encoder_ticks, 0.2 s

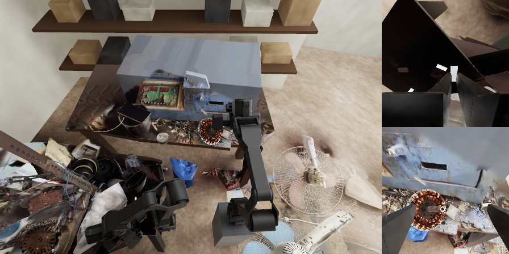R joints 0 69 73 -44 0 0, 348 -151 279, 77 0 -64, 0 -100 -1, 86. L joints 103 70 31 -46 9 -118, -13 328 13, 14 11 -98, -65 76 0, 5. Camera -174 36 981, 57 -1 -82, -6 -100 -3
2043,2832,2880,1546,2044,2048,86,3222,2840,2398,1521,2150,704,5

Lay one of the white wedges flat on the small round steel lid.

2043,2832,2880,1546,2044,2048,86,3225,2813,2421,1470,2152,710,0
